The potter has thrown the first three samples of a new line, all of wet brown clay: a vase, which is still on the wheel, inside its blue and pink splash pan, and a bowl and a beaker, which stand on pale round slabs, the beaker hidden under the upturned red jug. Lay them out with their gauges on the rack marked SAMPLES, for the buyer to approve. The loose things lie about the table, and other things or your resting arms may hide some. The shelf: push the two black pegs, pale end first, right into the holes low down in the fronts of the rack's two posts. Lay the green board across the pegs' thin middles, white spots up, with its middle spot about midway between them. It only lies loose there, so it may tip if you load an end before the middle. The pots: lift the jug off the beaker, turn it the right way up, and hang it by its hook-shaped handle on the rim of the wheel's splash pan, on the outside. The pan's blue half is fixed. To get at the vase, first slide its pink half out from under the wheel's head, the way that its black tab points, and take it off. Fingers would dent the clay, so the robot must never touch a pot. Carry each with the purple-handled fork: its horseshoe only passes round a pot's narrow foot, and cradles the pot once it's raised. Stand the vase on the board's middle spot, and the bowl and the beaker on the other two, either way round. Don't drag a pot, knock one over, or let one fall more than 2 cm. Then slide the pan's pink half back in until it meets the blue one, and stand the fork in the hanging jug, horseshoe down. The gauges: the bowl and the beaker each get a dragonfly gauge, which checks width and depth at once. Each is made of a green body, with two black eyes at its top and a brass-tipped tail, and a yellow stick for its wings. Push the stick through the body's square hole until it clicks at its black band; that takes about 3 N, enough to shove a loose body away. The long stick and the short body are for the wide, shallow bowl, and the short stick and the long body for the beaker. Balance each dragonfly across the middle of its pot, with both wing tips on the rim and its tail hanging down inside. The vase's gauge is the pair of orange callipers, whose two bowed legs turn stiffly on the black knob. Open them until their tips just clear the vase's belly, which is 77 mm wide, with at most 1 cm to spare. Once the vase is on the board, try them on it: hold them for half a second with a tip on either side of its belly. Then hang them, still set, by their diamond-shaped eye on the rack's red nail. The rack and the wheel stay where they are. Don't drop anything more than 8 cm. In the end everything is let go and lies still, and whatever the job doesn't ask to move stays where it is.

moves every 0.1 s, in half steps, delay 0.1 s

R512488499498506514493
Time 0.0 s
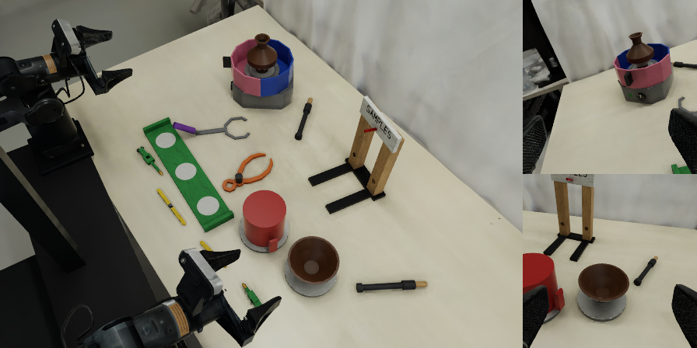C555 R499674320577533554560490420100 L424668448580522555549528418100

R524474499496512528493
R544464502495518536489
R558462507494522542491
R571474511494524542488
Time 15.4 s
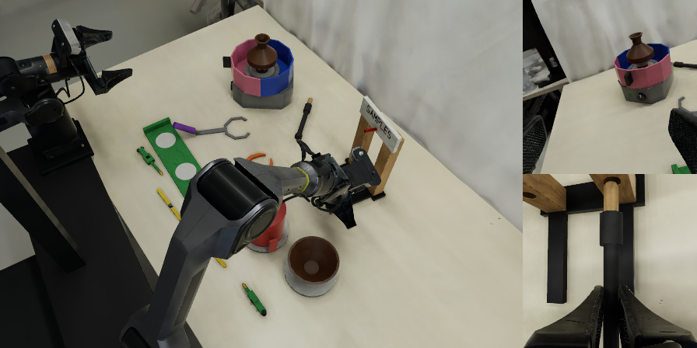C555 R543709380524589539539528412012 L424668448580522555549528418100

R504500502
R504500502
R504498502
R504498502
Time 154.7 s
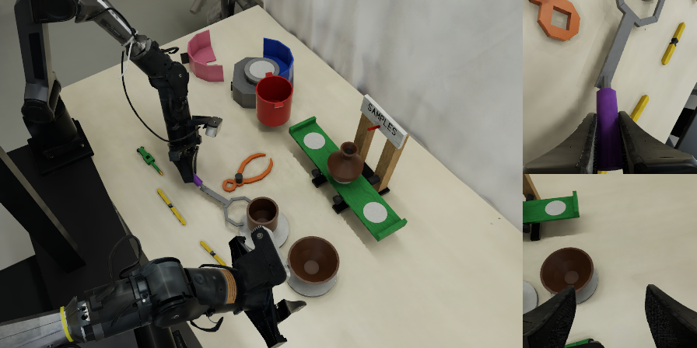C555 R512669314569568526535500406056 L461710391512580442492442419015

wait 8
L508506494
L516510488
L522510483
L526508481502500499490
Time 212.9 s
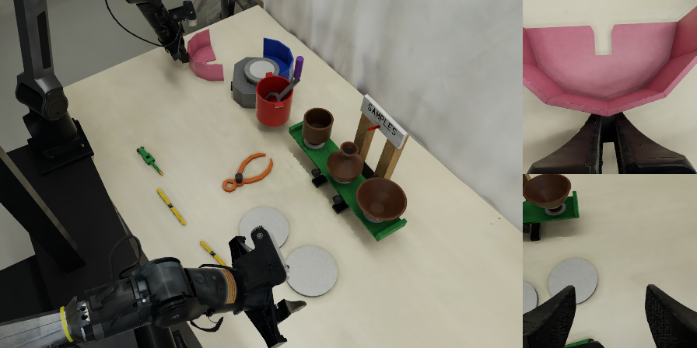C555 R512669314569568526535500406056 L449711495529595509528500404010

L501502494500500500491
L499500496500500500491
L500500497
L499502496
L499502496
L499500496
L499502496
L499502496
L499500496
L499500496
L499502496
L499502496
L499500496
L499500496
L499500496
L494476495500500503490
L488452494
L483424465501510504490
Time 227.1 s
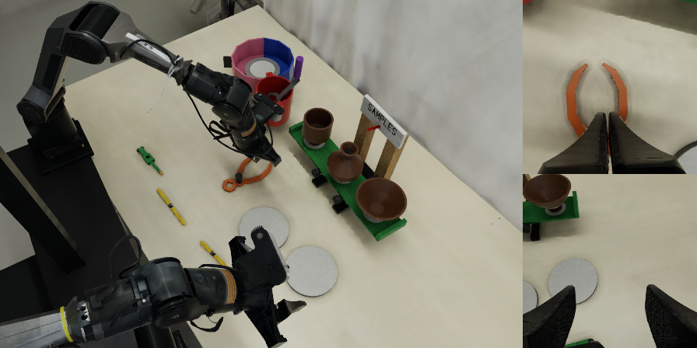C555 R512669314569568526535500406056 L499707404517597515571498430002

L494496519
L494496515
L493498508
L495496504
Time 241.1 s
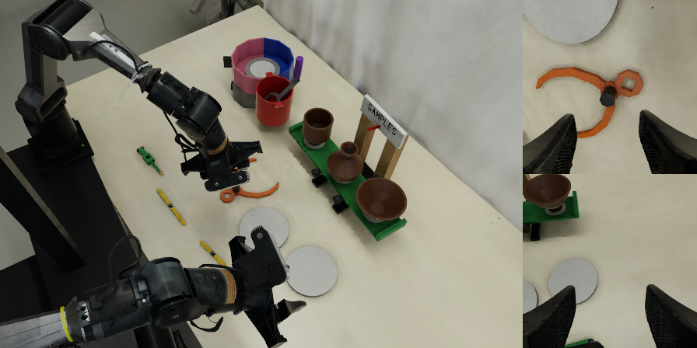C555 R512669314569568526535500406056 L484701387519597514403521485051

L500492497511550502500
L500492497510550500500
L500494497511550502500
L499494498511550502500
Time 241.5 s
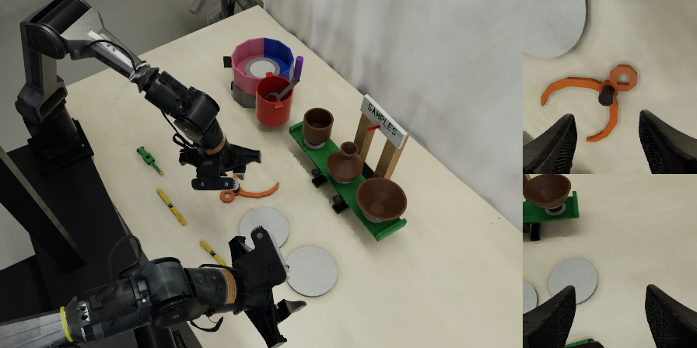C555 R512669314569568526535500406056 L483701387519597514402518513051

L499492498511552502504
L499492498510552503500
L498492497510550503500
L495492496510550503500
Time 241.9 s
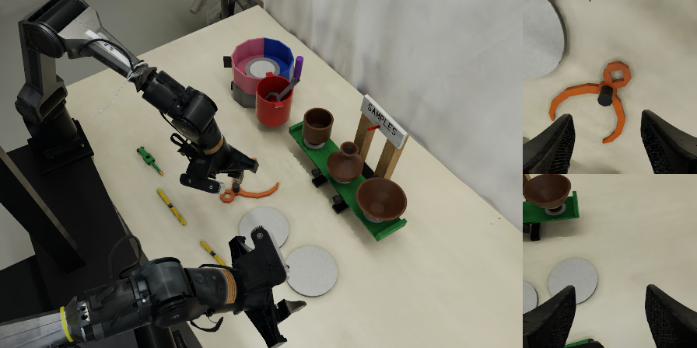C555 R512669314569568526535500406056 L483700387520597513409513540054

L491494494509548506500
L488496491509550506500
L487504490509548508500
L487512490510548510500
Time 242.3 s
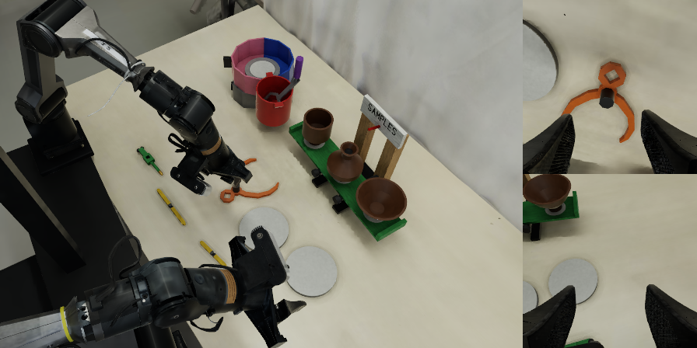C555 R512669314569568526535500406056 L481700386520597512423508564054

L491520494509536508500
L493524500505522506500
L494528502504510505500
L495530504504506505500
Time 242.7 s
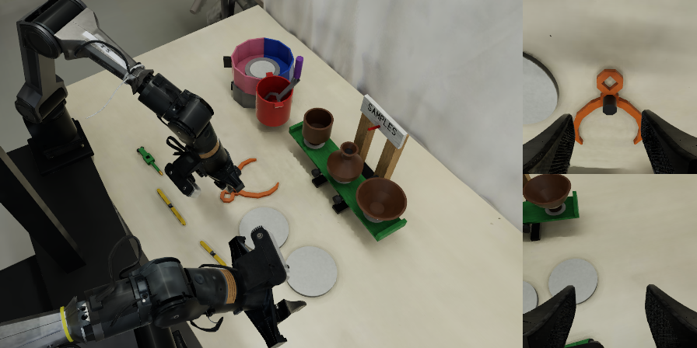C555 R512669314569568526535500406056 L480701385519598512437503577054

L498530504502506503500
L501528504502506503500
L501524504
L501518504
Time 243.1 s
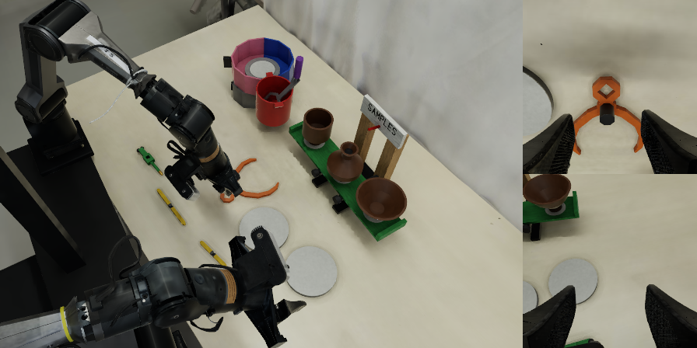C555 R512669314569568526535500406056 L479704385517598512438501579054

L502512503
L502510503
L501510504
L502510503
L502510503
L502510503
L502510503
L502510503
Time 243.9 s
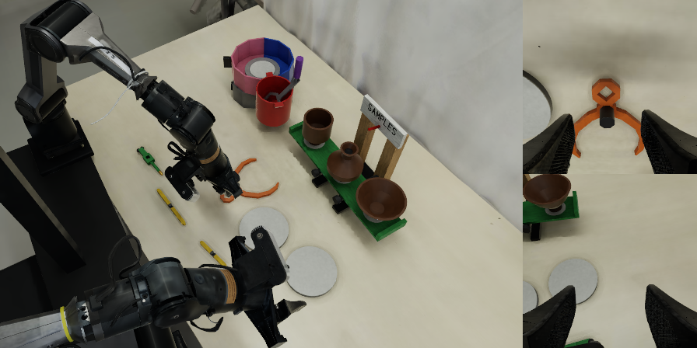C555 R512669314569568526535500406056 L479705385517598512439501579054

L502506503
L501504504
L501502504
L501502504
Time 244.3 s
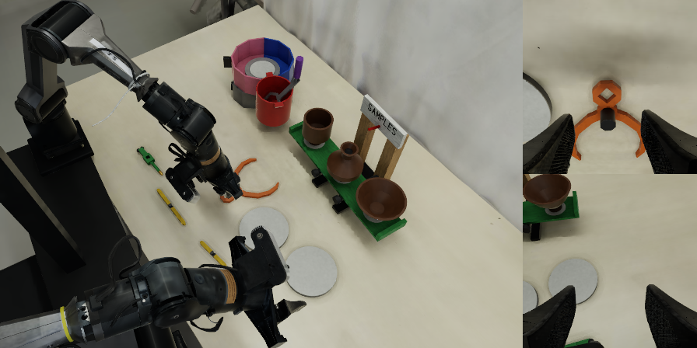C555 R512669314569568526535500406056 L479706385517598512439501579054

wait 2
L503522508
L507540510503502500500
L507540510
L508536507
L506530505
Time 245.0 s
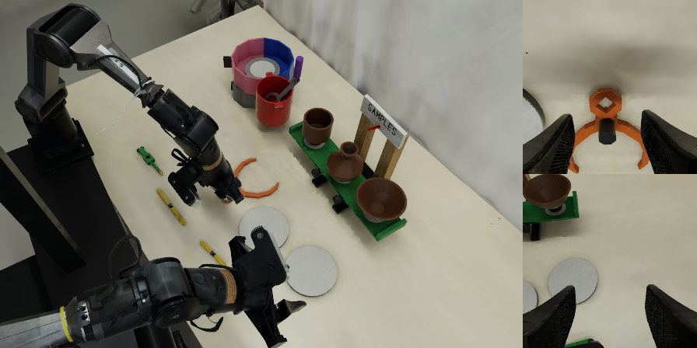C555 R512669314569568526535500406056 L480712386516598512440500580054

L508526504
L505524504
L505520504
L505516504499498498500
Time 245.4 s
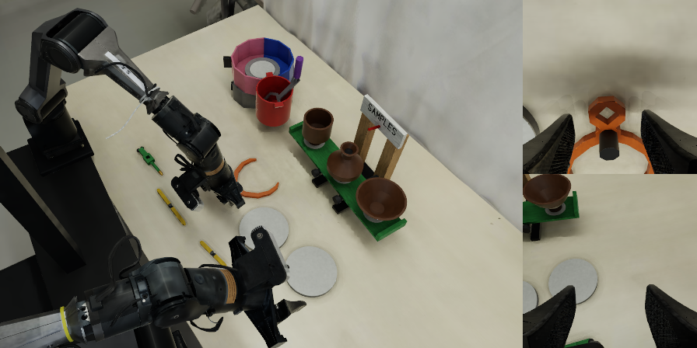C555 R512669314569568526535500406056 L481716386516598512441500580054

L505514504
L505514504
L504516505
L504510505
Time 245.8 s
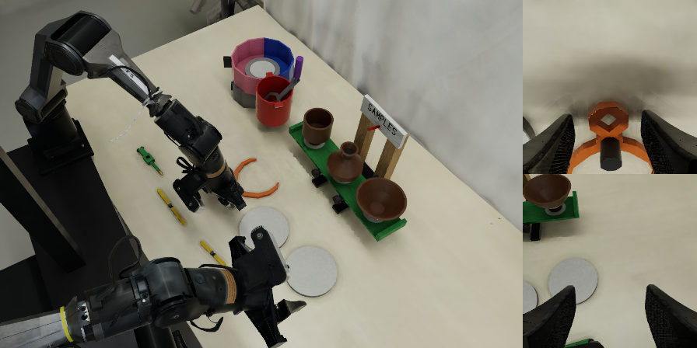C555 R512669314569568526535500406056 L481719386516598512441500580054

L502506503
hold
hold
hold
hold
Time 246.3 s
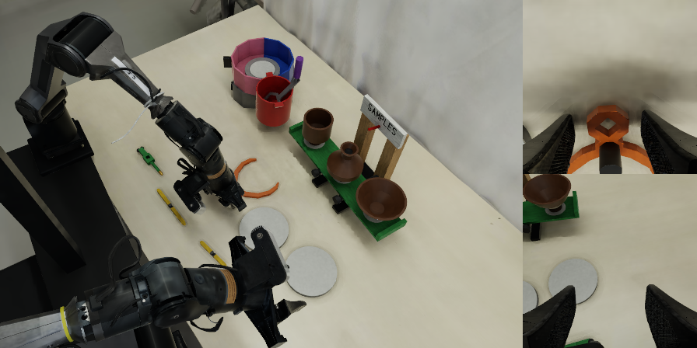C555 R512669314569568526535500406056 L481720386516598512440500580054

hold
hold
hold
L501500502500500500460
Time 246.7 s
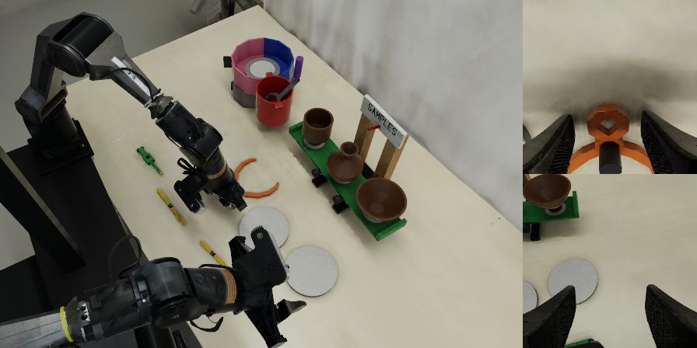C555 R512669314569568526535500406056 L481720386517598512440500580054

L500500503500500500460
L498500501500500500461
L498500501501500502469
L498500501501500502469
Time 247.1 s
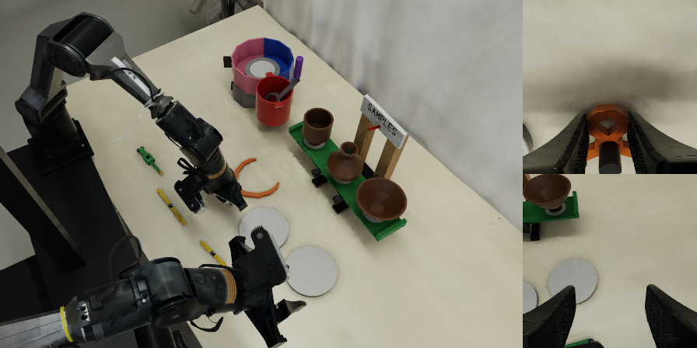C555 R512669314569568526535500406056 L482720386517598512440501580031

L498498501500500500469
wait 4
L499468498498500501490
L498436497497498502490
L510406493486488498490
L523384487474478492490
L537392479466472485490
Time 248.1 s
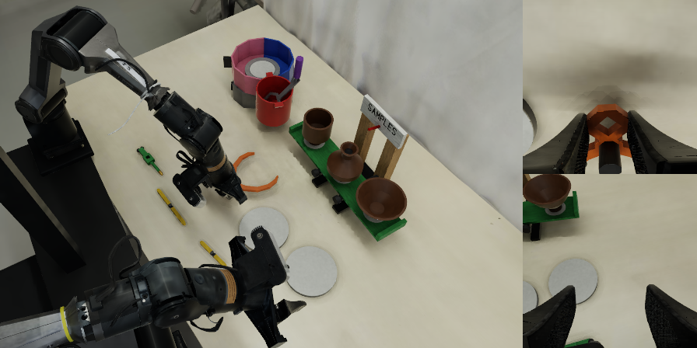C555 R512669314569568526535500406056 L482712387516598510437502577031

L542406476462468483490
L541420474461468485490
L541424474458466484490
L543422475458466484490
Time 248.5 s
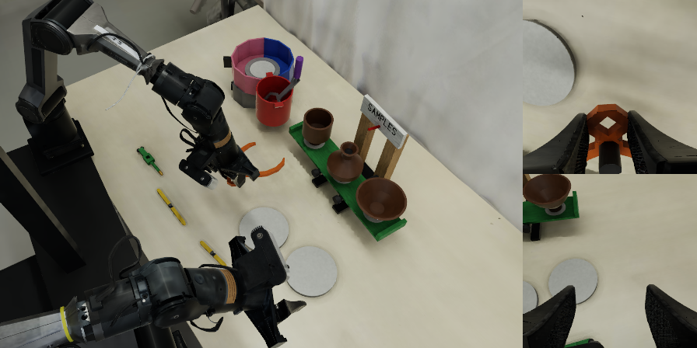C555 R512669314569568526535500406056 L487700385521598496425519563031

L546420475457464483490
L550416477456464481490
L550414477456464481490
L553412480456466481490
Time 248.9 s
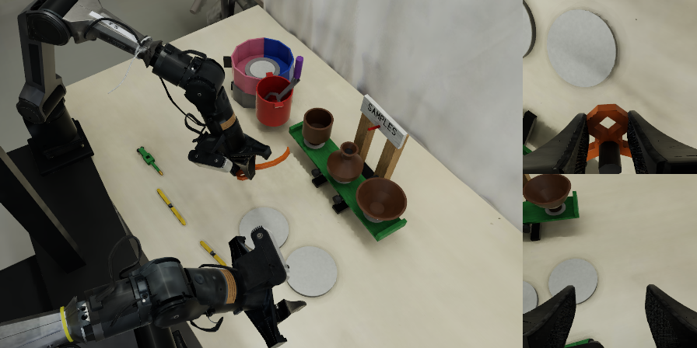C555 R512669314569568526535500406056 L492692383529594481416535542031

L552410483457466483490
L554408485458466481490
L553406487457466480490
L553406487457466480490
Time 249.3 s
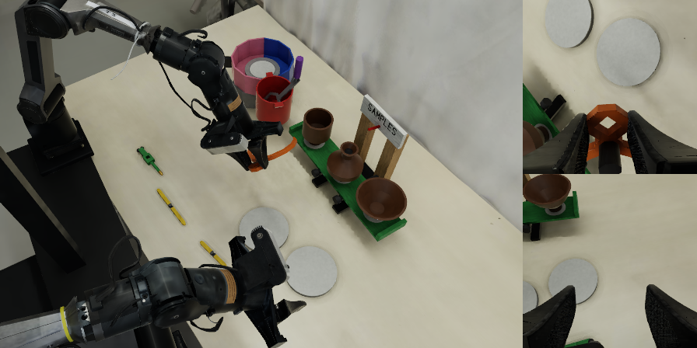C555 R512669314569568526535500406056 L499683381540586469413546517031

L556404491457466480490
L555404493457464480490
L555404496457464480490
L554404499457464480490
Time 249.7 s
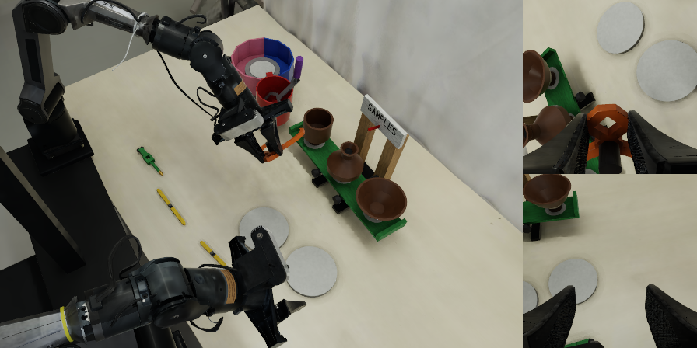C555 R512669314569568526535500406056 L507674380552576462415553490031

L554404499457464480490
L554406502457464480490
L554406505457464480490
L551414501458464481490
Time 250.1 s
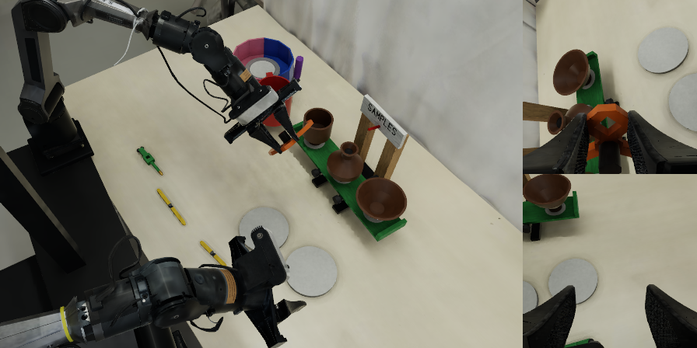C555 R512669314569568526535500406056 L514665381564564459424553463031

L550422500460464483490
L550426503460462483490
L549428505460462483490
L546432505461462482490
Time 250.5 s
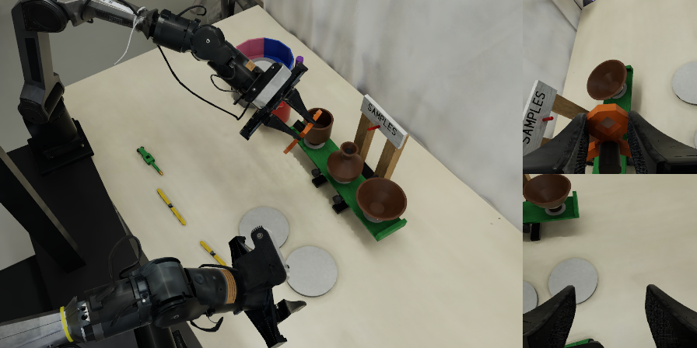C555 R512669314569568526535500406056 L522657383577552463438548439031

L545436506464462482490
L543440507464462482490
L543442507462462483490
L540444507462460483490
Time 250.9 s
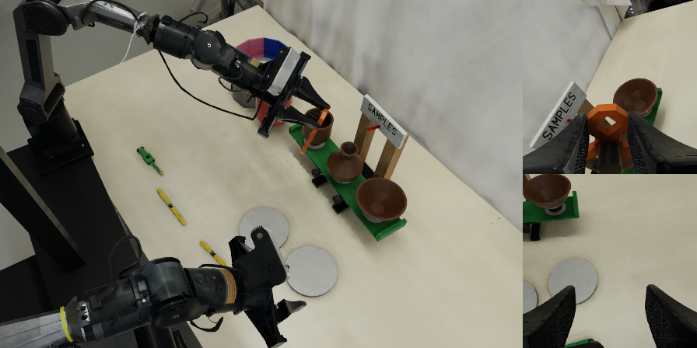C555 R512669314569568526535500406056 L529651385587540472456540419031

L539446508462460483490
L536450508462460483490
L536452508462460483490
L537456509464460485490
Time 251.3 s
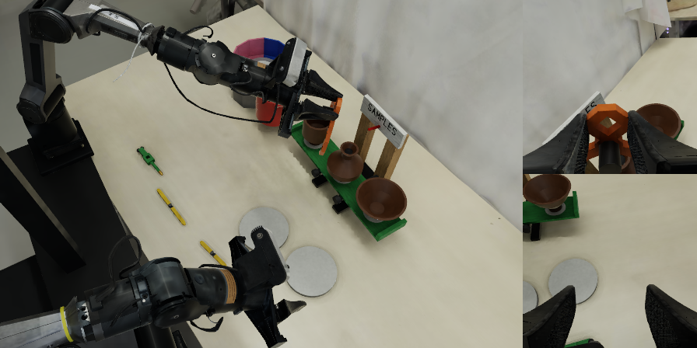C555 R512669314569568526535500406056 L535646387595530487478527406031

L537460509462460486490
L546476515462462486490
L553490517463464488490
L539520515476474491490
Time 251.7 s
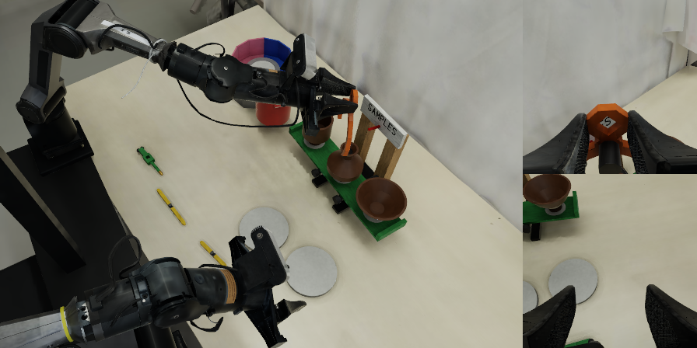C555 R512669314569568526535500406056 L543644389597523504502509400031

L522536509486486495490
L508538501494494495490
L504518495
L501514494
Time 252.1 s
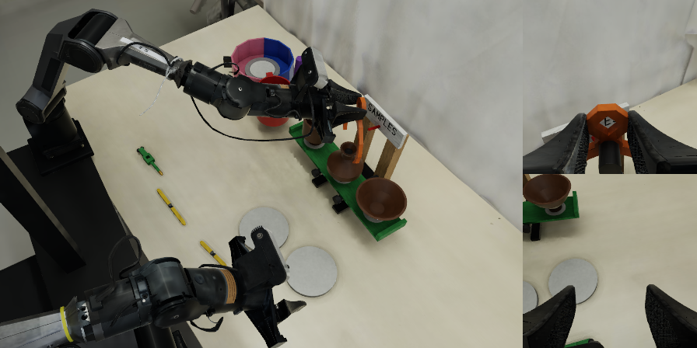C555 R512669314569568526535500406056 L547652392597522511511501401031

L500512493
L500512493
L500508493
L500504493
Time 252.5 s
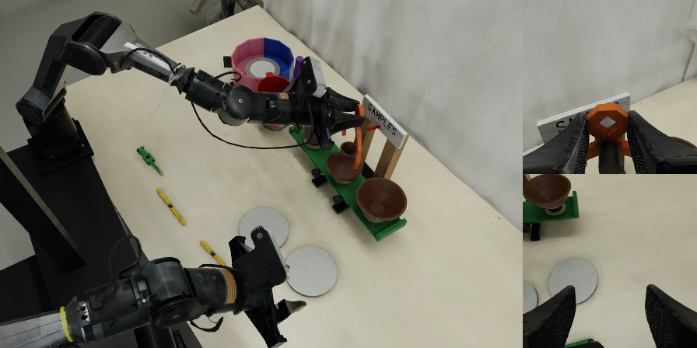C555 R512669314569568526535500406056 L547657392597522511511501401031

L500502493
L500502493
L500502493
L500504493
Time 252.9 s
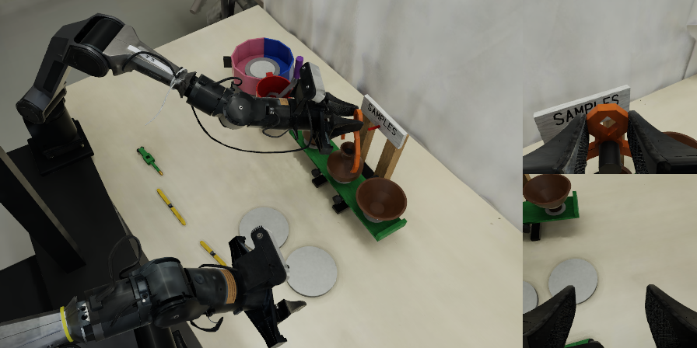C555 R512669314569568526535500406056 L547660392597522511511501401031

L500498493
L500492493
L500486493
L500484493
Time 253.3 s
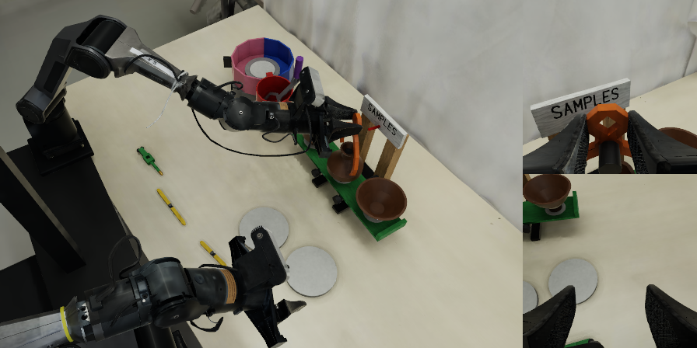C555 R512669314569568526535500406056 L547662392597522511511501401031

L500486493
L501486494
L499486496
L500486497
L500488497
L500488497
L500488497
L500488497
L500488497
L500488497
L500488497
L500490497
L502490499
L500490500
L500490500
L500490500
L500492500
L502490499
L500490500
L500490500
L500492500
L500494497
L499496496
L498496494
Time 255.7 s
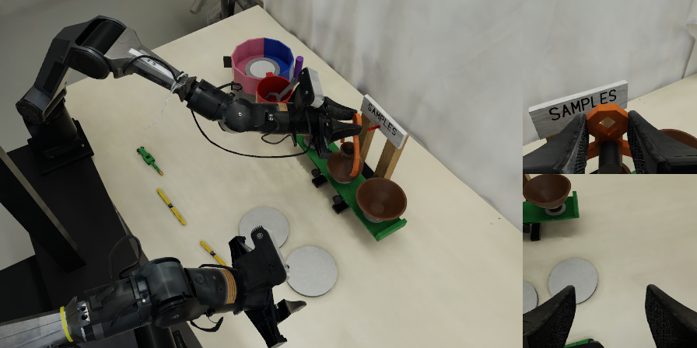C555 R512669314569568526535500406056 L546661391597521511511501401032

L497500492
L498500497
L499502498
hold
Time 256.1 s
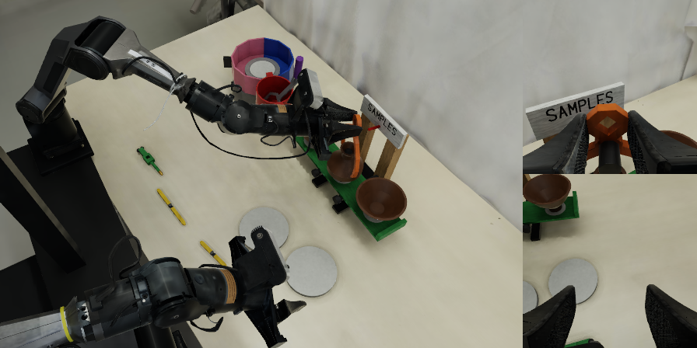C555 R512669314569568526535500406056 L546661390597520511511500401032

hold
hold
L498504501
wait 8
L500504500
L500510500
L500516500
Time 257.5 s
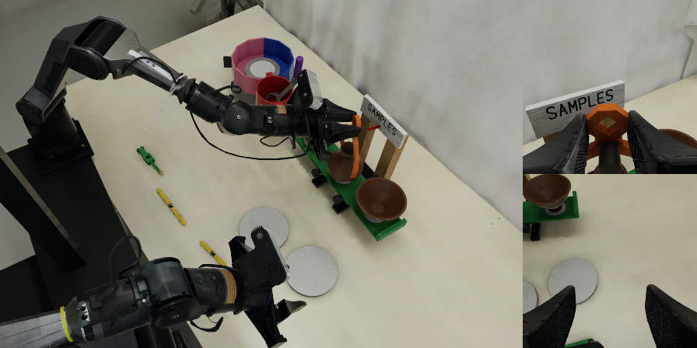C555 R512669314569568526535500406056 L546661390597520511511500401032

L500520500
L503518500
L503520500
L503522500
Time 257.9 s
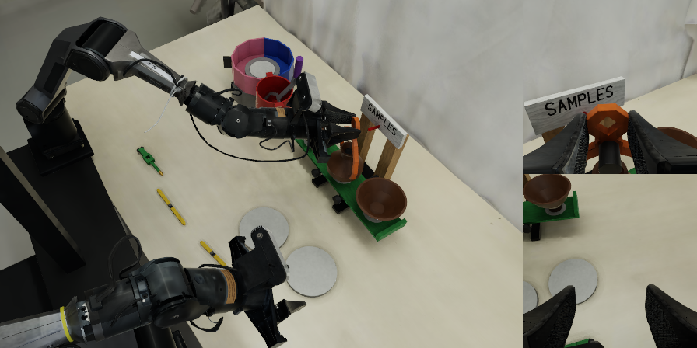C555 R512669314569568526535500406056 L546663390597520511511500401032

L501518502
L501514502
L501508502
L501506502
